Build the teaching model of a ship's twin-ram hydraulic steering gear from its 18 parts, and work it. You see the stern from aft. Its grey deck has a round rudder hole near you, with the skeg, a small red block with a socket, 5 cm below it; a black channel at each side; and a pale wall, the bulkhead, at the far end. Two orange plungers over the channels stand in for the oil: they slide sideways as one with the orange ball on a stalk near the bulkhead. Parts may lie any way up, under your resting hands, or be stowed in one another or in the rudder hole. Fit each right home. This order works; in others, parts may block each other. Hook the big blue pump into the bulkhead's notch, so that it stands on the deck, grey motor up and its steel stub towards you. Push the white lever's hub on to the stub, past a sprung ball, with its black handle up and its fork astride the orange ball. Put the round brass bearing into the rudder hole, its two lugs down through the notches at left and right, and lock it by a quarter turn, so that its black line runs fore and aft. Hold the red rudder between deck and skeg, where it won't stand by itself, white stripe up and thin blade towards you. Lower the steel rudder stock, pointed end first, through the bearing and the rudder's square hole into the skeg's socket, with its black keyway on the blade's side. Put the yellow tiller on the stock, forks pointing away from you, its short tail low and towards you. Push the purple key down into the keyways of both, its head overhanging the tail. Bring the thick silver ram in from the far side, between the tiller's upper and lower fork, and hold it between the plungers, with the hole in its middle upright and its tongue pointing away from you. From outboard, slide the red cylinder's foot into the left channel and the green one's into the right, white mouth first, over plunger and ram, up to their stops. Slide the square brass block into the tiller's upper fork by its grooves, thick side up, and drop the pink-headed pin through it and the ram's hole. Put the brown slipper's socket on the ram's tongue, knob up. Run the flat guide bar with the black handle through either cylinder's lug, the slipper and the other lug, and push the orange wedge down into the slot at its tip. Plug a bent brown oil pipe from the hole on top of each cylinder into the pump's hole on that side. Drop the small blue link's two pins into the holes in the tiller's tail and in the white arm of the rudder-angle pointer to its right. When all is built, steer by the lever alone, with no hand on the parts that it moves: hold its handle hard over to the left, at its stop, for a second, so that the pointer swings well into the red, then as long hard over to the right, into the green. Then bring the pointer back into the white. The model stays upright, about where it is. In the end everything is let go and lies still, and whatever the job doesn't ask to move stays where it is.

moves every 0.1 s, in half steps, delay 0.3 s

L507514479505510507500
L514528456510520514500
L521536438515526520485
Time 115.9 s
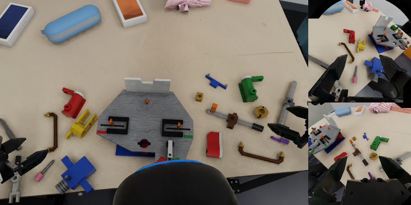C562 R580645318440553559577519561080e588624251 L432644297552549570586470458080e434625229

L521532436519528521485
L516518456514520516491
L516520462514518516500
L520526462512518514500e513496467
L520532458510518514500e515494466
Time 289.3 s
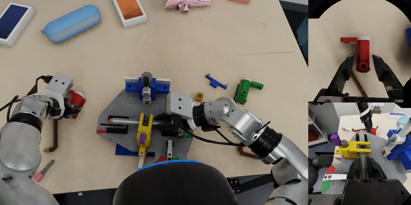C562 R502648314413550505505500600016e573626279 L442668335518587547594500465046e446605276

L500506498500500500467
L500504498500500500473
L502504498500500500473
L500506498498500500473
L500504498
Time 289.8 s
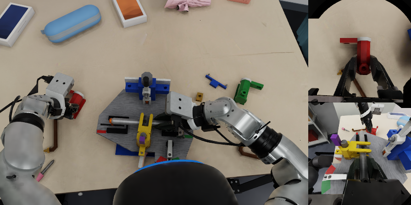C562 R502648314413550505505500600016e573626279 L442668335518586547594500465028e447607277

L500504498
L499504496
L499504496
L499504496
L499504496
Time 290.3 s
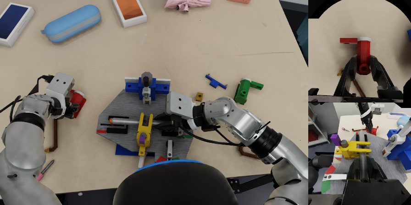C562 R502648314413550505505500600016e573626279 L442668336518586547594500465028e447607277

L499504496
L499504496
L499504496
L499504496
L500502498
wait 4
L500480500
L500456500
L507442497502516498490
L514434502508530499490
L520436499508544499490
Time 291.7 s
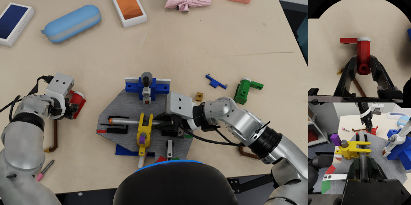C562 R502648314413550505505500600016e573626279 L442668334518588545594499465028e446606277

L523438495508548499490
L523440493510550499490
L524440489510550499490
L528444488510552499490
L530448486508552499490
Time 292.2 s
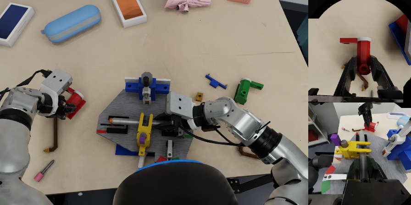C562 R502648314413550505505500600016e573626279 L444658330529588538582497443028e443598274

L533454484508552499490
L533456483508552499490
L533460483510552497490e492496489
L533466483510552497490e491500491
L535468485510554497490
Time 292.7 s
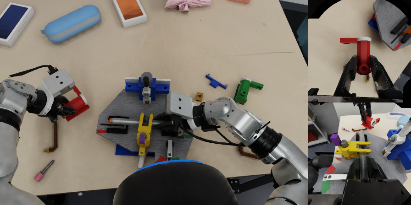C562 R502648314413550505505500600016e573626279 L449651324541588525558496418028e442595271

L538472485510554497490
L534480487510550497490
L532486490508544497490
L529488496508538497490
L524488499509530495490
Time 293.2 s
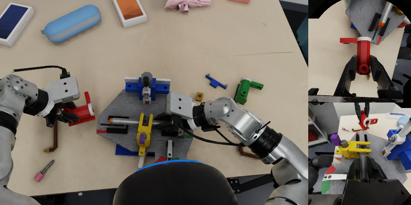C562 R502648314413550505505500600016e573626279 L454648318548587510526496404028e441595271

L520488501511526495490
L520490503511524495490
L520492503508526497490
L520492505508522497490
L513488506508516497490
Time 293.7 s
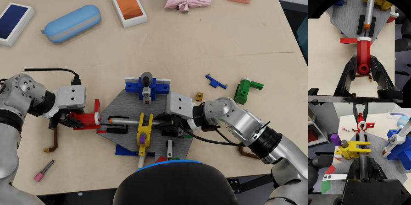C562 R502648314413550505505500600016e573626279 L457650315550587500508496400028e442597272

L509486505508510497490
L509486507507506497490
L509486507507506497490
L509486507507504497490
L509486507507504497490
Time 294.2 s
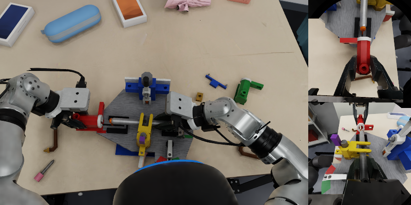C562 R502648314413550505505500600016e573626279 L459650315550587497498497400028e443598273

L507488507507504497490
L503490507506502499490
L501492506
L501496504
L502498502
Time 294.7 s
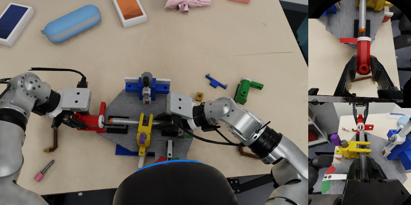C562 R502648314413550505505500600016e573626279 L460650315551586497496498400028e443598273

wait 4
L504508501
L508514501
L508514499
L503510496
L505508495
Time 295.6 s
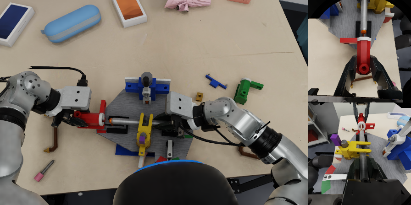C562 R502648314413550505505500600016e573626279 L461649316551586499496501400028e443597273

L509508495
L515508494
L517504496
L514502498
L512502498
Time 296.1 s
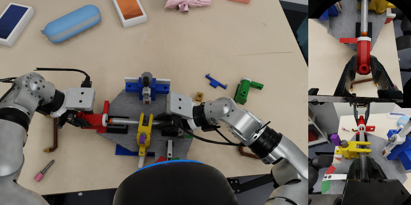C562 R502648314413550505505500600016e573626279 L463650316551586498496500400028e443597273

L512502498
L512502498
L514502498
L514502498
L508502499
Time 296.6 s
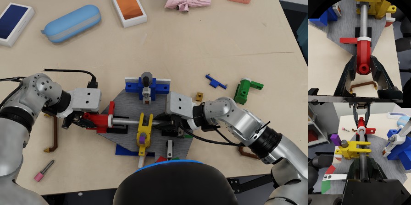C562 R502648314413550505505500600016e573626279 L466650316551586498496500400028e443596273

L504502499
hold
hold
hold
hold
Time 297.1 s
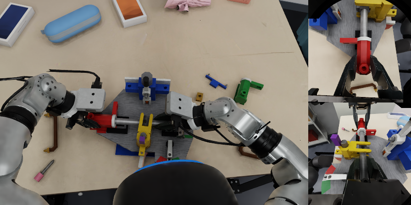C562 R502648314413550505505500600016e573626279 L468650315551586498496500400028e443595273

L510500499
L522498499500502500490
L520498499
L520498499
L518498499
L522498499
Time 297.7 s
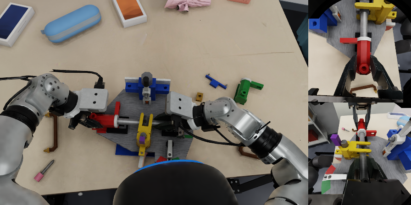C562 R502648314413550505505500600016e573626279 L470650315550586498496500400028e444595273

L516498498
L516498498500502498490
L516496498
L518496499499502496490
L518496499
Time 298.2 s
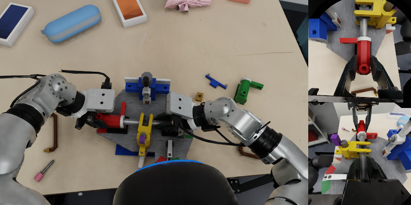C562 R502648314413550505505500600016e573626279 L473650315550587498495500400028e444594274

L516496498
L514496498
L514496498
L514496500
L514496500
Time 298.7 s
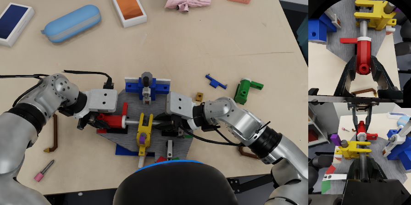C562 R502648314413550505505500600016e573626279 L474650315550587497496500400028e445593274

L512496500
L512496500
L512496500
L512496500
L512496500
L512496500
L512496500
L512496500
L512496500
L512496500
R500500500500500500519 L506498499500502498519
R500500502500500500519 L500500500500500500519
R500500502500500500516 L498502500500500502517
L484504502499496506500
R518490501 L471484502499496506500
R538478499 L462464501499496506500
R559470513500508500500 L462458499505494509500
